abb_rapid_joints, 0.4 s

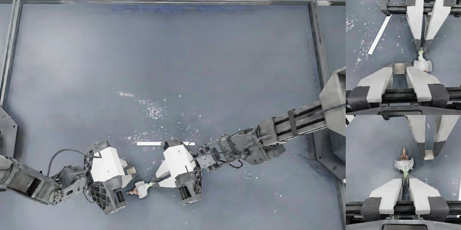R joints 4 27 34 -25 -32 16, -93 20 18, -31 79 -53, 94 34 -5, 5. L joints -26 12 46 -82 -31 43, -71 87 32, 25 -66 -71, -92 -38 3, 16. Camera -161 -6 795, 29 -1 -96, 0 -100 1
T_ROB_R: MoveAbsJ [4.0,27.3,33.7,-25.3,-32.4,15.7], vmax, fine, tool0;
T_ROB_R: g_MoveTo 5.3;
T_ROB_L: MoveAbsJ [-26.3,12.3,45.6,-82.3,-31.1,43.1], vmax, fine, tool0;
T_ROB_L: g_MoveTo 16.3;

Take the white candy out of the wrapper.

T_ROB_R: g_MoveTo 0.0;
T_ROB_L: MoveAbsJ [-25.9,14.7,46.4,-80.6,-31.7,39.9], vmax, fine, tool0;
T_ROB_L: g_MoveTo 0.0;
